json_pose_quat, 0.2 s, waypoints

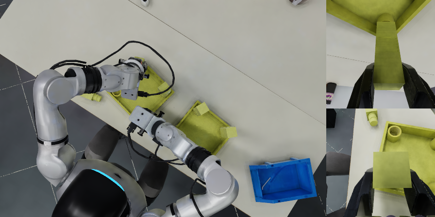R 209 56 97, -1 70 -71, 100 2 0, 31. L 343 144 110, 39 14 -91, -36 93 -1, 31. Camera 228 -22 1043, 4 3 -100, 55 -83 0
{"right": {"position": [0.209, 0.056, 0.097], "rotation": [0.270, -0.648, -0.661, -0.265], "gripper": 0.031}, "left": {"position": [0.343, 0.144, 0.110], "rotation": [0.211, -0.182, 0.960, 0.034], "gripper": 0.031}}

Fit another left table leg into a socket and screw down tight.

{"right": {"position": [0.208, 0.055, 0.097], "rotation": [0.269, -0.649, -0.661, -0.263], "gripper": 0.000}, "left": {"position": [0.342, 0.148, 0.100], "rotation": [0.208, -0.093, 0.974, 0.017], "gripper": 0.000}}
